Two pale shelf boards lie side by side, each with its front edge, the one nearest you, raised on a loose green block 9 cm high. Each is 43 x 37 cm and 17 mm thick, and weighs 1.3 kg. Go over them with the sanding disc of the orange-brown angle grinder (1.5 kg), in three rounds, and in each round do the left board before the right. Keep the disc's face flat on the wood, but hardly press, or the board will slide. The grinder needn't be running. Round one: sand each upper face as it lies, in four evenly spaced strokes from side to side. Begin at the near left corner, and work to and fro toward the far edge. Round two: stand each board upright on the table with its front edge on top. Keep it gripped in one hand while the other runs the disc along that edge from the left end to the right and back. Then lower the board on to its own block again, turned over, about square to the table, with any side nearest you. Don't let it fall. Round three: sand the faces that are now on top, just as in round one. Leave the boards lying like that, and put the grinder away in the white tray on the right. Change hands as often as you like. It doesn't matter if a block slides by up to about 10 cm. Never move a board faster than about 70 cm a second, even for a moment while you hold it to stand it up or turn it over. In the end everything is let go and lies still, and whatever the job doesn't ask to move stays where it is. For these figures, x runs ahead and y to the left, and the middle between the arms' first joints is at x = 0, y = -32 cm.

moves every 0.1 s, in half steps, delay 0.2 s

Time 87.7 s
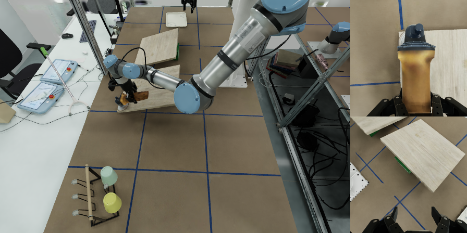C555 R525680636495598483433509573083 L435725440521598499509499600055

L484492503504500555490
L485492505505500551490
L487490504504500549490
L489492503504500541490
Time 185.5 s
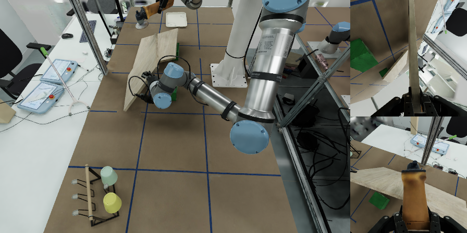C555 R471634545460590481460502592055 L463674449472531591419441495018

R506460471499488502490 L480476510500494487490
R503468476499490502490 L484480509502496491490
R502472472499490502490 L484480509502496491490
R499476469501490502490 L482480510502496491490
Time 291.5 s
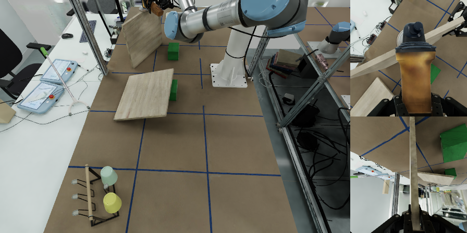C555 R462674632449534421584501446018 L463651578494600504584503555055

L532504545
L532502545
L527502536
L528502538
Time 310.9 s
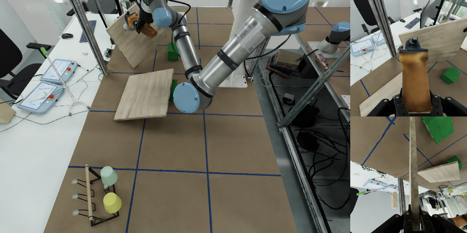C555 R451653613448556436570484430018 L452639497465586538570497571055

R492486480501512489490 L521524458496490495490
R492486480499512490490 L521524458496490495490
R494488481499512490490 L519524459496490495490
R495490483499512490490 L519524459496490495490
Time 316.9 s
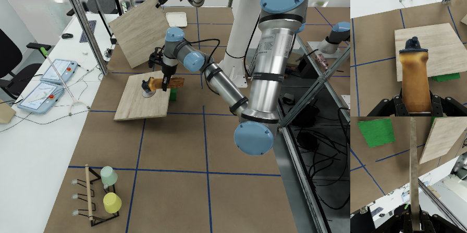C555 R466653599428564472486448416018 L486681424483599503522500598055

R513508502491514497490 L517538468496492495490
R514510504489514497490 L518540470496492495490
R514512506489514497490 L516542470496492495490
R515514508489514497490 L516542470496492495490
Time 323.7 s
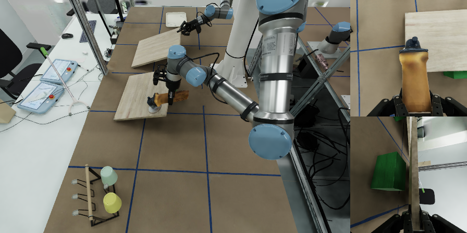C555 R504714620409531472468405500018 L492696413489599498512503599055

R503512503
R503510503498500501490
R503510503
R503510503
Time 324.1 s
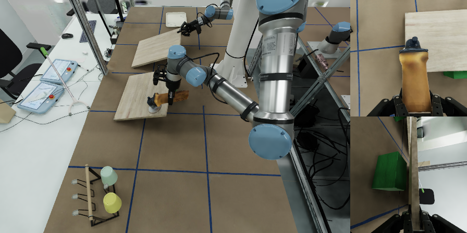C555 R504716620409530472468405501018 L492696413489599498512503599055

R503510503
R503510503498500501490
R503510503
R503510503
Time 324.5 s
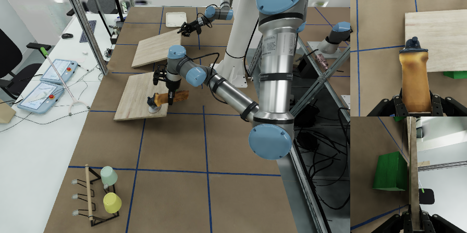C555 R504716620409530472469405502018 L492696413489599498512503599055

R503510503499500502490
R503510503
R503508503
R503506503
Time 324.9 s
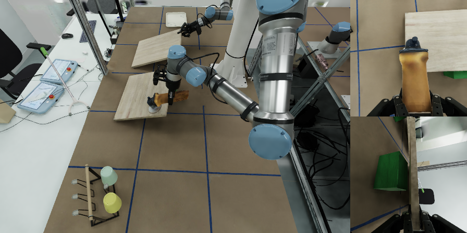C555 R504717620409529471469405503018 L492696413489599498512503599055

R502504501
R502504501
hold
R501502502500500500530
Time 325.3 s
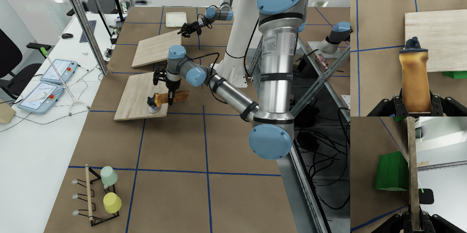C555 R505718620408528471470405503018 L492696413489599498512503599055

R501502502500500500530
R500500500500500500530
R500500500500500500530
R500500500500500500526
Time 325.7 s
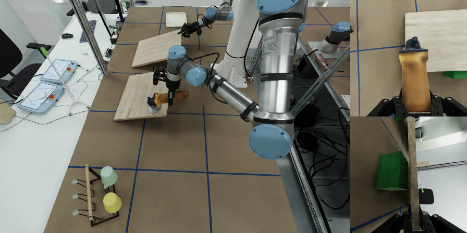C555 R505718621408528471470405503021 L492696413489599498512503599055

R500500500500500500510
hold
hold
hold
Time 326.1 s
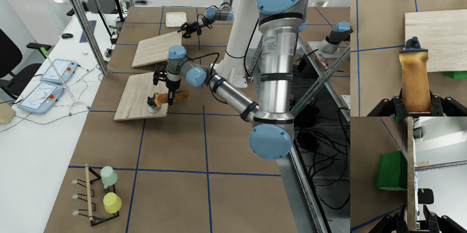C555 R505718621408528471470405503048 L492696413489599498512503599055

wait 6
R511496503
R521492506
R530490508
R532488509
R532488509
R532488509
R530490508
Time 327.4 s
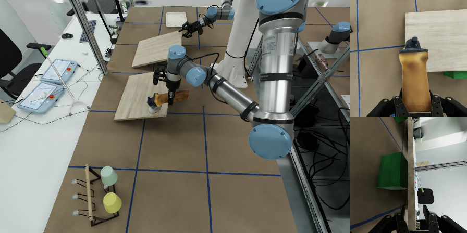C555 R509717622408528471470405503048 L492696413489599498512503599055

R527490507
R523492508
R521492506
R519492507
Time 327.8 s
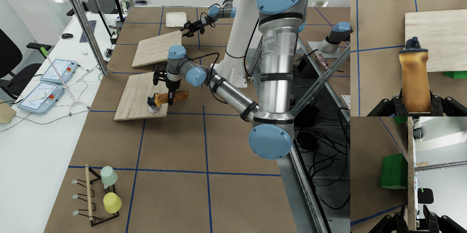C555 R512716623408528471470405503048 L492696413489599498512503599055

R518492505
R516494504
R514494504
R511496503
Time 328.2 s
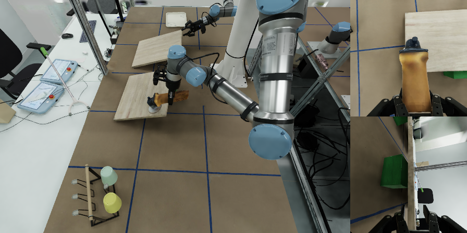C555 R514715624408528471470405503048 L492696413489599498512503599055

R511496503
R511496503
R509496503
R509496502
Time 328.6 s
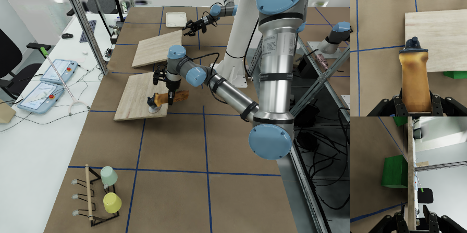C555 R515715624408528471470405503048 L492696413489599498512503599055

R509496502
R509496502
R509496502
R507496502
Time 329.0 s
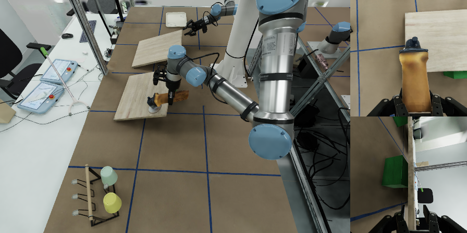C555 R516715624408528471470405503048 L492696413489599498512503599055

R507496502
R507496502
R507496502
R507496502
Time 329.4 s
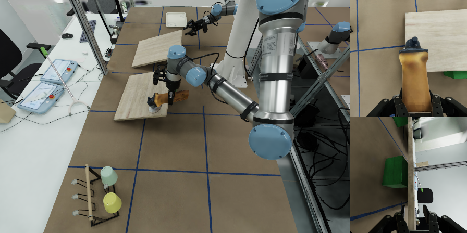C555 R517714625408528471470405503048 L492696413489599498512503599055

R507496502
R504498501
hold
hold
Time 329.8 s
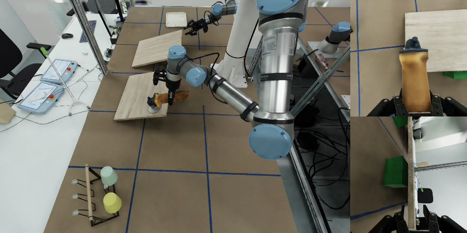C555 R518714625408528471470405503048 L492696413489599498512503599055

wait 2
R500494500492506502500 L505508503500500494490
R501490502487510504500 L509518503500500487490
R501484504475520506500 L513526502501500483490
R501480504465526508500 L518530503501500483490
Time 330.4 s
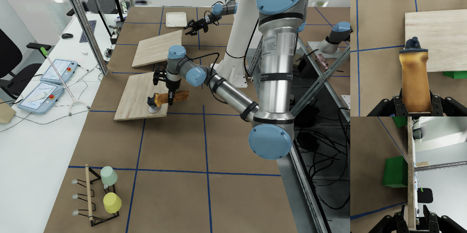C555 R518714625408527472470405504048 L493696413490600498512503599055

R502476506459534510500 L519532501500500487490
R502474508453538512500 L521532500500500492490
R502474508453542512500 L521530500
R504472507452544514500 L521530500
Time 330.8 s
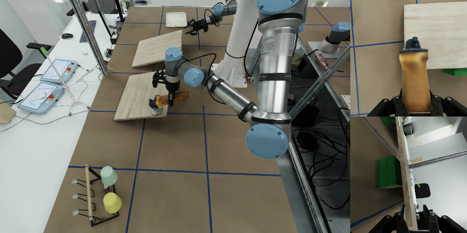C555 R518711626404520479475405521048 L494700413497600499512502599055

R505474509452546514500 L520526498
R505474509453548512500 L520524498
R505474509453548512500 L518522499
R505476509455550511500 L518522499
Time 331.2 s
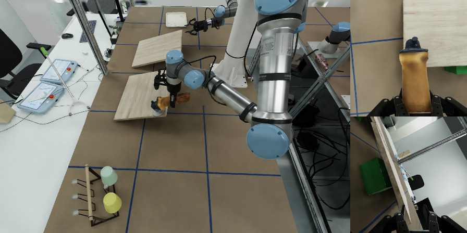C555 R519707627401512494487411543048 L497703413498600499512502599055

R504480505463542509500 L516518510
R502484506471534507500 L513512523
R501488504479526506500 L510508534
R501492504485520505500 L509504543
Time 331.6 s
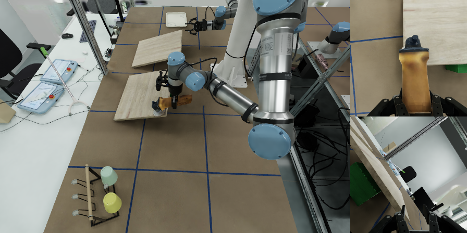C555 R519704628401508511500419559048 L499705414498600498512502599055

R501492502487516504500 L509502550
R501494502489514503500 L507500552
R501494502489514503500 L507500552
R500494500489512503500 L508500548
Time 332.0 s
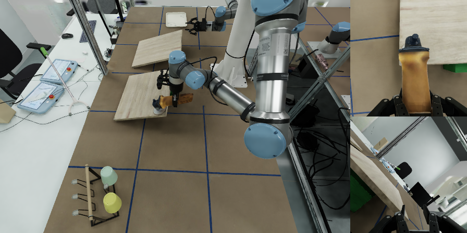C555 R519703628402507519507424564048 L500706418498600498512502599055

R500494500489512503500 L508500548
R500494500489512503500 L508500548
R500494500490514503500 L507500550
R501494502490514503500 L507500550
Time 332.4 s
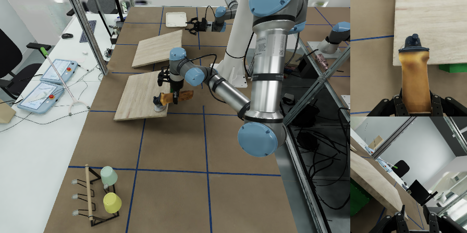C555 R520703628403507524511427567048 L500706424498600498512502599055

R501494502490514503500 L507500552
R501494502489514503500 L507500552
R499494502489514503500 L507500552
R498496501490512503500 L508500548501500498490
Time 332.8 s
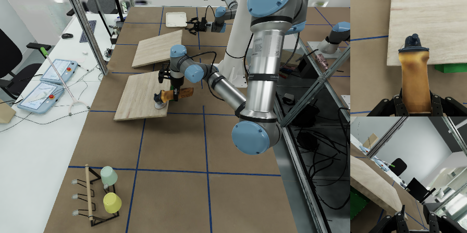C555 R520702628405507529516430569048 L501706430498600498512502599055

R498496501490514503500 L508498548
R500496500490514503500 L508498548
R500494500491514505500 L509500550
R500494500489514505500 L507500550
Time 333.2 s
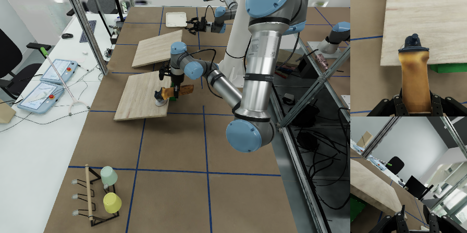C555 R520701629406507534520433571048 L501705435498600499512502599055

R500494500489514505500 L507500550
R501494502489514503500 L507502550
R501494502489514503500 L507502552
R500494500490512503500 L507502546
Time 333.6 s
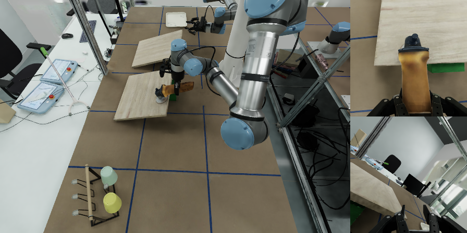C555 R520700629408507539526437573048 L502705441499600499512501599055

R500494500490512503500 L507502546
R500494500490514503500 L507502546
R500494500490514503500 L508502548
R500494500490514503500 L507502550
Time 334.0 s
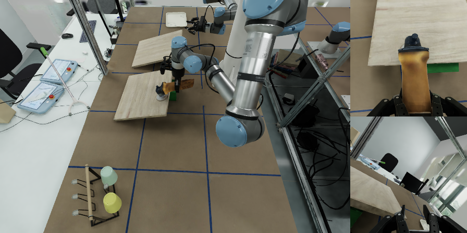C555 R520700629410508543530440574048 L503705446499600499512501599055

R500494500490514503500 L507502552
R500494500489514503500 L507500552
R500494500489514505500 L507500552
R500494500491514505500 L507500546
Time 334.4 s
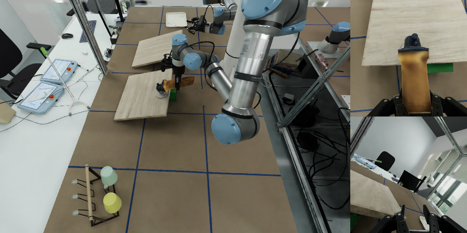C555 R520699629413509548535443574048 L503705452499600499512501599055

R502494499491514505500 L507502546
R502494499490514503500 L507502546
R502494499490514503500 L508502548
R500494500490514503500 L507502550
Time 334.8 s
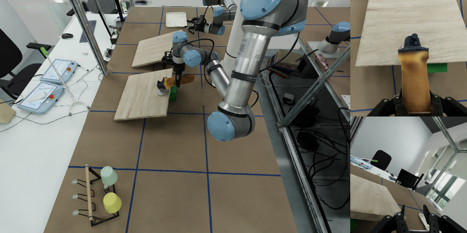C555 R521698629416510553541447574048 L504705458499600499512501599055

R500494500489514503500 L507500552
R500494500489514503500 L507500552
R500494500489514503500 L507500552
R499494498490512503500 L507502546
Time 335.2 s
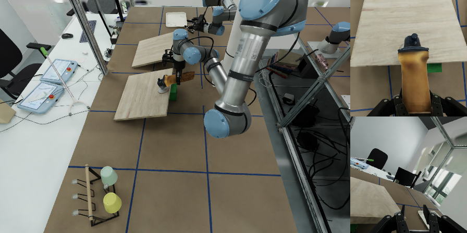C555 R521698629419511557545451574048 L505705463499600499512501599055

R501494498490512503500 L507502546
R501494498491514505500 L507502546
R501494498491514505500 L508502548
R502494499491514505500 L509500550
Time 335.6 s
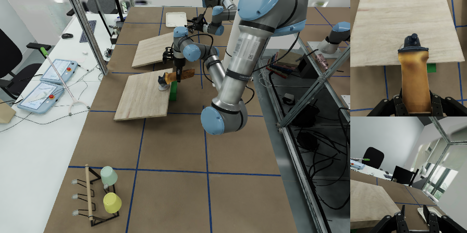C555 R521697629422513561550454574048 L505705469499600499512501599055

R500494500490514503500 L507500552
R500494500490514503500 L507500552
R500494500489514503500 L508502554
R499494498490514503500 L508502548
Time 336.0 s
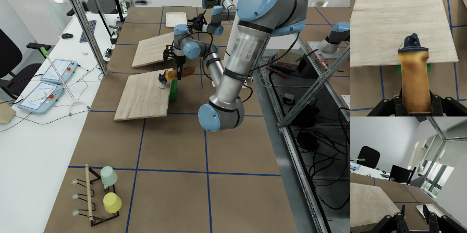C555 R521696629425514565555458572048 L506705474499600499512501599055

R501494498490514503500 L508502548
R501494498490514503500 L508502548
R501494498489514503500 L508500548
R501496498489514505500 L509500550
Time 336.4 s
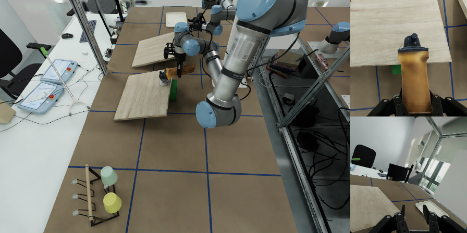C555 R522696629429516569559461571048 L506706480499600499512501599055

R501496498489514505500 L509500552
R501496498489514505500 L509500552
R501494498490514503500 L509500552
R499496498490512503500 L507500546
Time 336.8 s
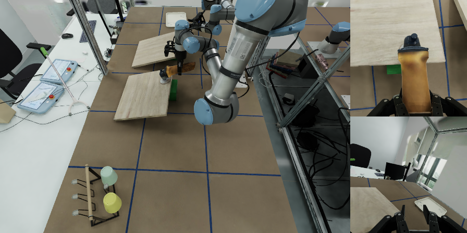C555 R522695629433518572564465569048 L507705486499600499512501599055

R501494498490512503500 L508502548
R501494498490514503500 L508502548
R501494498490514503500 L509502550
R501494498489514503500 L507500552
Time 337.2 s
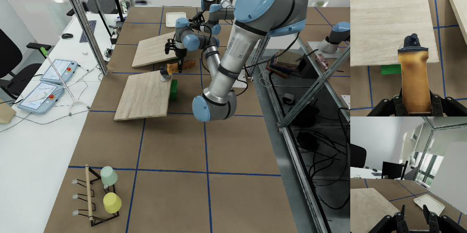C555 R522695629436520574568469566048 L508706491499600499512501599055

R501494498489514503500 L507500552
R501494498489514503500 L507500552
R501494498489514503500 L509500552
R501496498490514503500 L508500548499500498490
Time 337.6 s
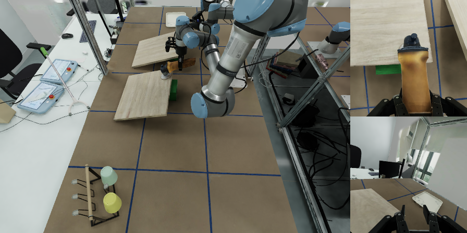C555 R523694628441523577572472564048 L508706497499600499512501599055

R501496496490512503500 L496504537
R501496496490512503500 L483508526
R501496496490512503500 L472510519
R501494496490514503500 L462512513
